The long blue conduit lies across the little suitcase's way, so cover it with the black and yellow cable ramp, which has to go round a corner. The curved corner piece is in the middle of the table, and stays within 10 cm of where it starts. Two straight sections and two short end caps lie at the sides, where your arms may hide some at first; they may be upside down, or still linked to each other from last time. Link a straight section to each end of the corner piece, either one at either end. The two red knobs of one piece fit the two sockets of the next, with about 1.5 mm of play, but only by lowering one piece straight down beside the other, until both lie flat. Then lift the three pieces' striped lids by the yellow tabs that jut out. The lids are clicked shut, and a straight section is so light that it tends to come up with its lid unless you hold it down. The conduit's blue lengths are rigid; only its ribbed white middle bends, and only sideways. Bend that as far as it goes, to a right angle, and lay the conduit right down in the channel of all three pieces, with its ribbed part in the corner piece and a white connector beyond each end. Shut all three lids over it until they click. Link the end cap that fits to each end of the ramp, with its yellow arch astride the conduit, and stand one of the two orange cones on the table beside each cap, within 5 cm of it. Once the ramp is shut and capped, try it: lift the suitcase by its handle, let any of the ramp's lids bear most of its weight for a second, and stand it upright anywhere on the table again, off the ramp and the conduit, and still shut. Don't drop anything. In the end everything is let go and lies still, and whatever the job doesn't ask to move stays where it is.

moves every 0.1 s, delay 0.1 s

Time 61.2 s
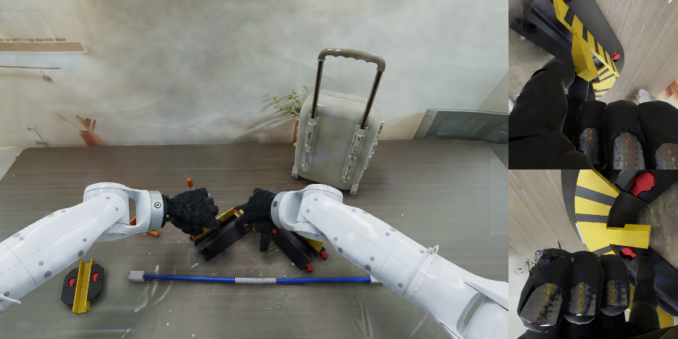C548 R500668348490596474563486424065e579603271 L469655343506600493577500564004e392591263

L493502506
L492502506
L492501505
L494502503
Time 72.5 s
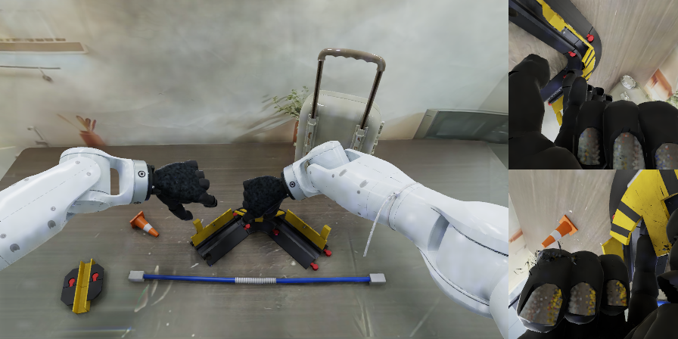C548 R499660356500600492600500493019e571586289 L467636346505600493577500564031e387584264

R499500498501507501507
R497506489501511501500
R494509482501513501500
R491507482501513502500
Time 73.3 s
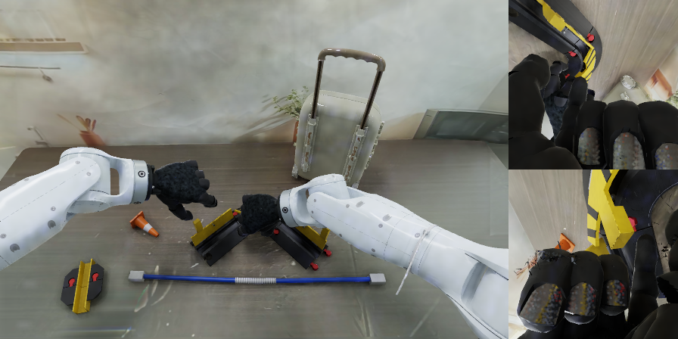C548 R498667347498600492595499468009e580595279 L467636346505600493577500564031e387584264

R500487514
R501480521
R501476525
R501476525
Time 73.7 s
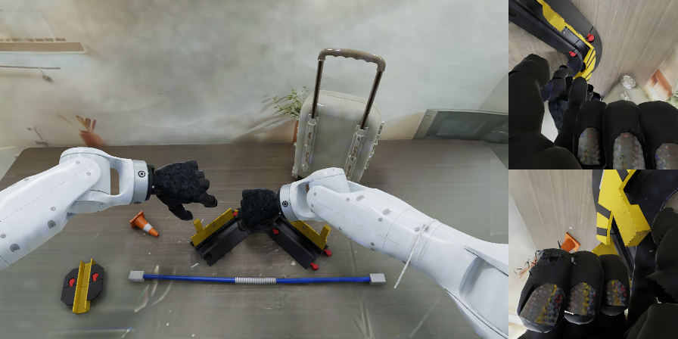C548 R498662351498600492595499468004e579593281 L467636346505600493577500564031e387584264

R502479527
R502481528
R502487521
R502491518
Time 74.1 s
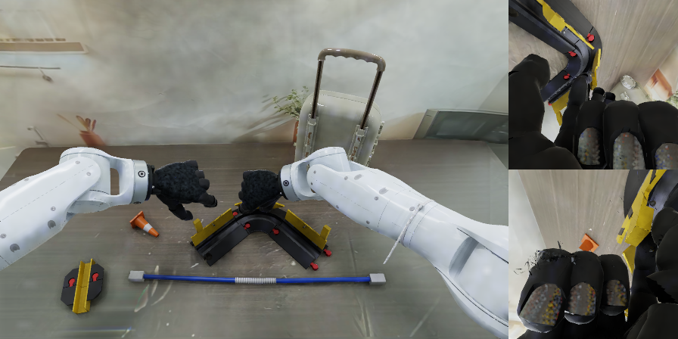C548 R499657359497600493595500468004e576590285 L467636346505600493577500564031e387584264

R501493518
R501493519
R502494516
R502495513
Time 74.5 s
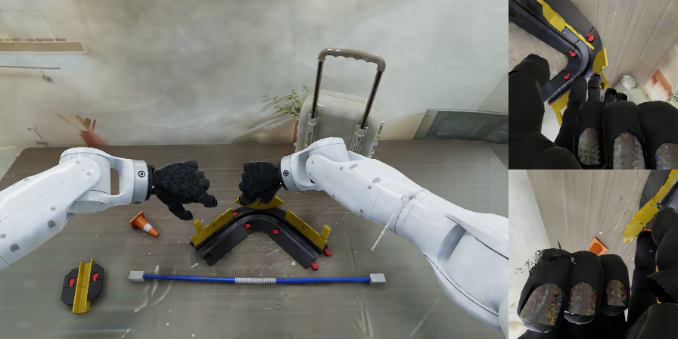C548 R499656364497600492595500468004e573588288 L467636346505600493577500564031e387584264

R502496512
R501496512
R501496513
R501496513
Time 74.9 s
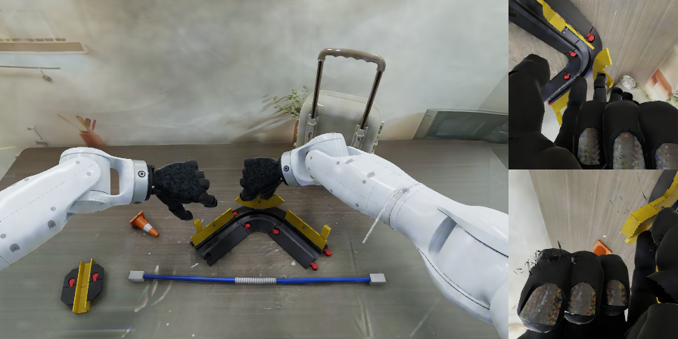C548 R499656366497600492595500468004e570587289 L467636346505600493577500564031e387584264

R502496511
R503496508
R502497506
R502497506
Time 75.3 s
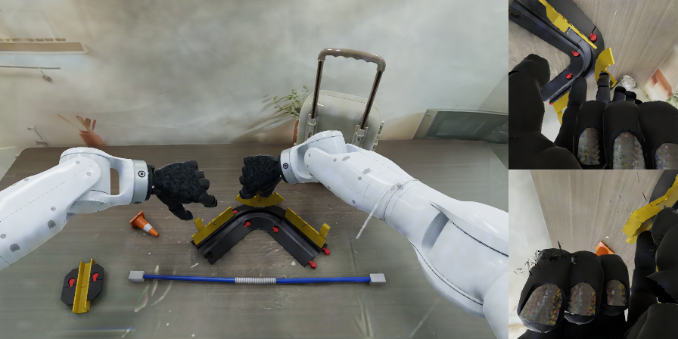C548 R499655368497600492595500468004e568586290 L467636346505600493577500564031e387584264

R502496506
R502496506
R502497505
R501497504
R501497503
R500498502
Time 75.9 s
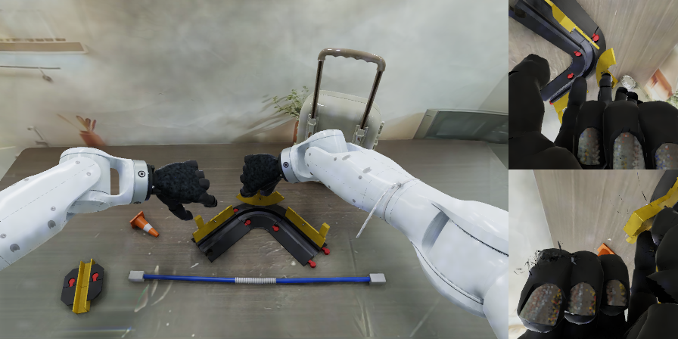C548 R499655369497600493595500467004e568586291 L467636346505600493577500564031e387584264

hold
hold
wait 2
R499494499 L496502497500497500505
R500489498 L492505495500495500505
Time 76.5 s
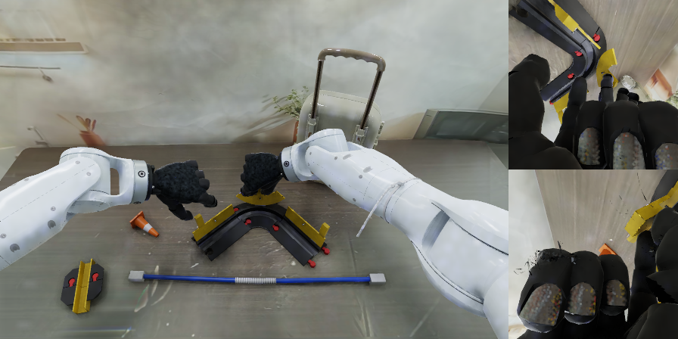C548 R499654369497600494594500467004e570586290 L466636346506600494576500565033e386583262

R503483491500502500506 L482512488498490500500
R506480483499503500506 L475516484498485500500
R501488485 L483512488499491500500
R505497479499502501508 L487511488498493500500
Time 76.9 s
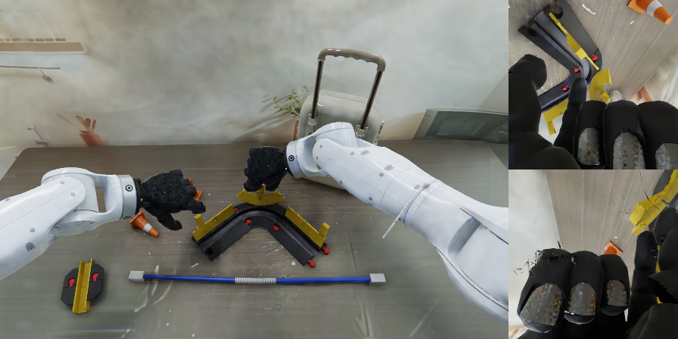C548 R502647367497600494593500463006e579587286 L458641341506600493565501576035e382581255

R515503470499506501507 L482511488499488499500
R518505469499507500500 L479514485498488500500
R513504469498507501507 L482514485498490500500
R516504468498508501507 L481513487498489500500
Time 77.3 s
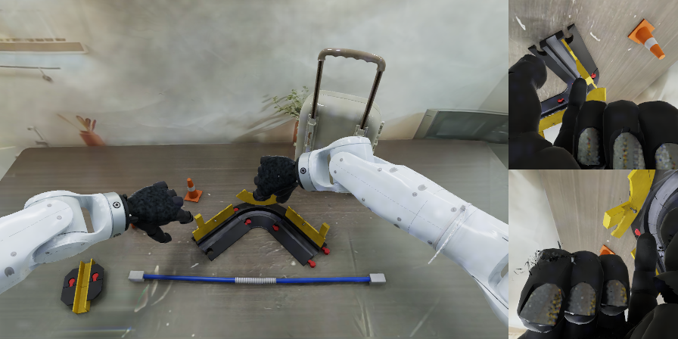C548 R511648356496600493587500451016e590591276 L450646337509599492550502587035e378578248

R521507468498508500500 L480514485498488500500
R510504478499504501500 L489508490499493500500
R510505479499505501507 L489509490499493500500
R518506475498509501507 L484510489499490499500
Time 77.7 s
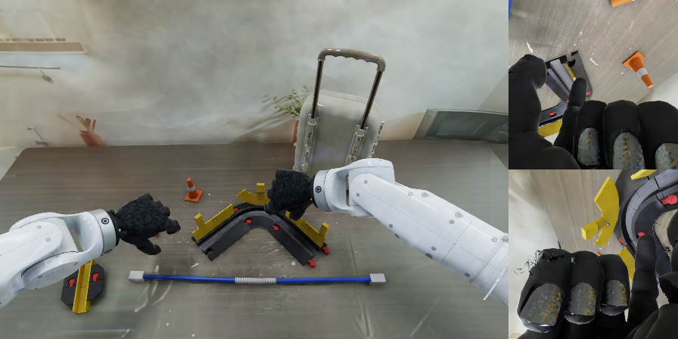C548 R516649349495600493582501443021e598592267 L445649334510599493539503592035e376575244

R524509469498510500500 L479514485498489500500
R512505479499505500500 L488509490499493500500
R512505480498505500507 L489510490499493500500
R520505477498509501507 L484511488499490499500
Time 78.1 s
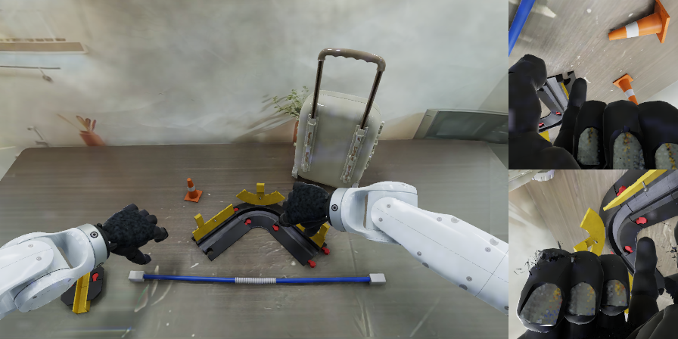C548 R525650341494600493575500433027e606591257 L438653330511599493527504596035e374572241

R527509472498510500500 L479515484498488500500
R513506480498505500500 L488509490498493500500
R513506482498506500507 L491508491498495500500
R521506480498510501507 L487508491499492500500
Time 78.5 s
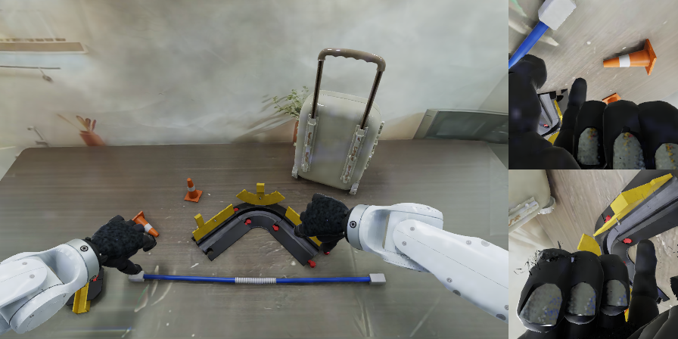C548 R533652334493599492565499424033e612587249 L432657326513599493514506599035e373570238

R528510475497511500500 L485511489499491500500
R527509477498512500500 L491508491499495500500
R528509478498512501500 L495504494499498500500
R525509479497511501500 L497502497500498500500
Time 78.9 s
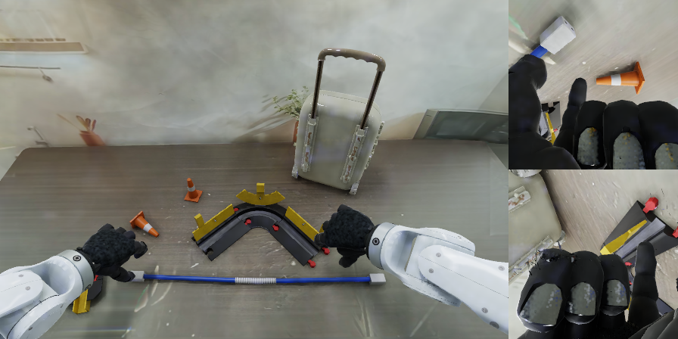C548 R546655326491599492550498413035e617580241 L428660323513599493506507600035e372569237

R526509482497511500500 L498502498
R527509484497512500500 L500501498
R526508485498511500500
R521507489498509500500
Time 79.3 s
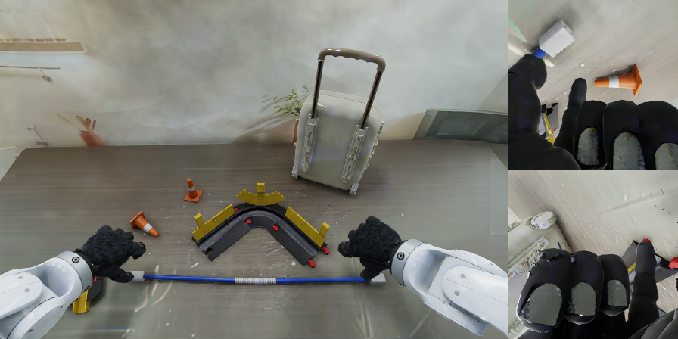C548 R558658321489599492534496406035e621574236 L427660323513599493504506600035e372569237

R517507492498507501500
R514506495498506500500
R513506495498505500500
R509504495499504500500
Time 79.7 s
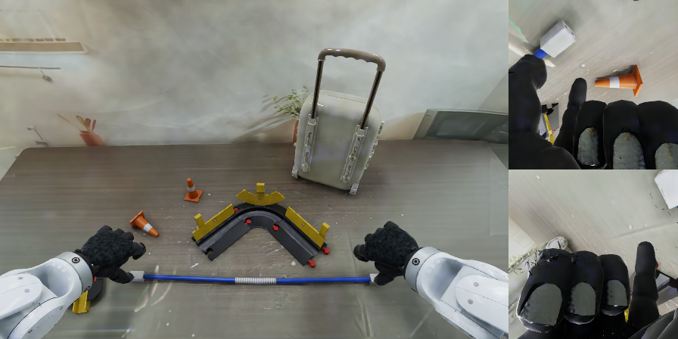C548 R565659320488599491524495403035e622571235 L427660323513599493504506600035e372569237

R508504495499504500500
R503504496
R503503497
R505503497499502500500
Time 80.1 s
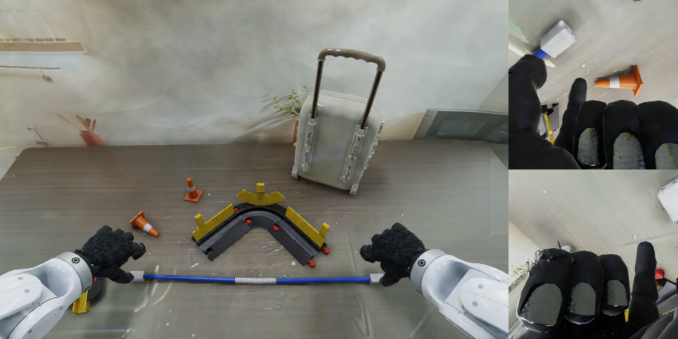C548 R567660320487599492521495402035e622570234 L427660323513599493504506600035e372569237

R506504497498503500500
R506504497498503500500
R504503497
R501503496
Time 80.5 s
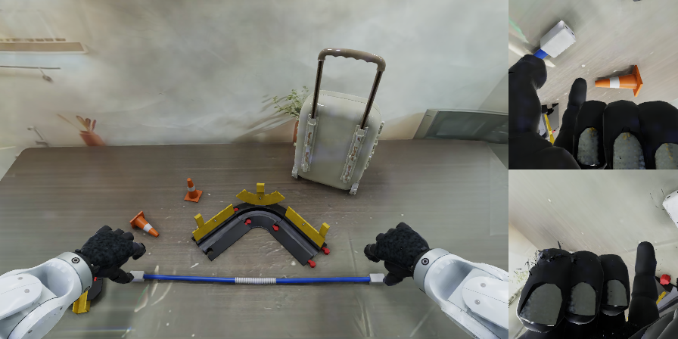C548 R570660320487599492517494402035e622569234 L427660323513599493504506600035e372569237

R499503496
R499503496
R499502497
R499501498
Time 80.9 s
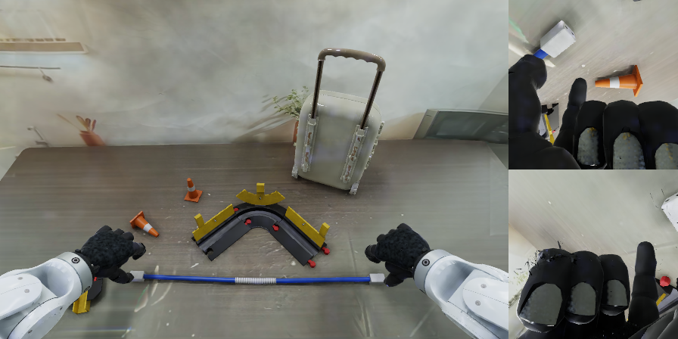C548 R570661320487599491517494402035e622570234 L427660323513599493504506600035e372569237

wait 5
R500505500 L500505500
R499510500 L499510500
R499515500500499500500 L499516499
R499515500 L499516500
